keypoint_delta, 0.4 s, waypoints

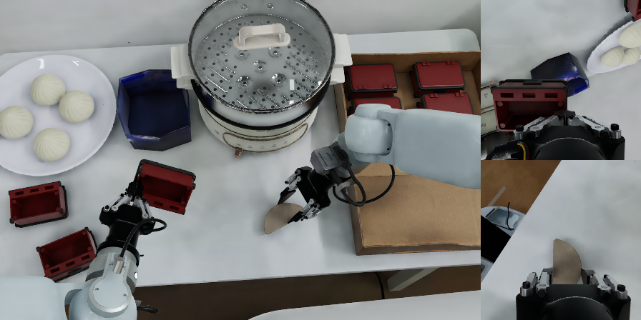R 95 1062 333, -45 86 -22, -43 0 90, 45. L -190 913 350, 3 43 90, -94 -30 17, 3. Camera 1094, 0 92 39, 100 0 0

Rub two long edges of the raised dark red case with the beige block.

R495516501483501538521501457 L500500500504501499496499501
